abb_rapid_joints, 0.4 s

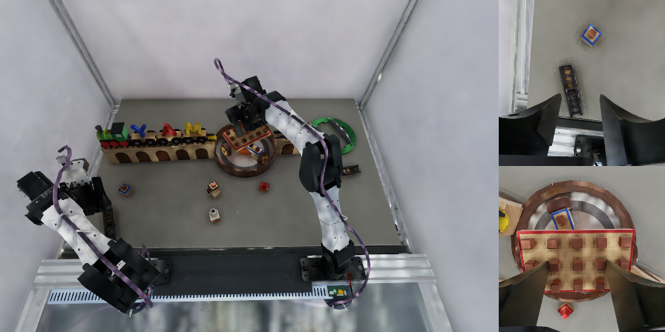R joints 29 127 121 -48 0 -3, 478 -38 137, 50 31 -81, 53 -84 1, 78. L joints 51 52 46 -56 29 34, 177 421 143, 63 3 -77, 14 -99 8, 52. Camera -184 -23 902, 54 -2 -84, -2 -100 2
T_ROB_R: MoveAbsJ [28.9,127.2,120.8,-48.1,-0.3,-3.4], vmax, fine, tool0;
T_ROB_R: g_MoveTo 77.8;
T_ROB_L: MoveAbsJ [51.3,52.4,46.2,-55.8,29.2,34.0], vmax, fine, tool0;
T_ROB_L: g_MoveTo 52.0;

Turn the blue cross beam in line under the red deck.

T_ROB_R: MoveAbsJ [28.9,126.9,121.0,-48.1,0.2,-3.2], vmax, fine, tool0;
T_ROB_R: g_MoveTo 37.0;
T_ROB_L: MoveAbsJ [60.1,37.7,22.4,-36.9,28.0,30.1], vmax, fine, tool0;
T_ROB_L: g_MoveTo 51.8;
